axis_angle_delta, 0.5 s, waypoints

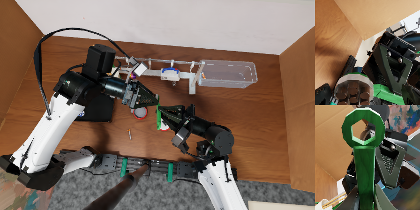R 170 -44 405, 22 94 25, 43 -32 84, 13. L 207 -15 407, -9 -95 -30, -59 -20 79, 68. Camera 17 -44 871, 34 2 -94, 10 -100 1

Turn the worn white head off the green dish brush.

right position: 0.0 0.0 0.0; rotation: -0.03 0.96 0.29 0.1; gripper: 0.0
left position: 0.4 0.0 -1.1; rotation: 0.51 0.67 0.54 2.8; gripper: 6.8
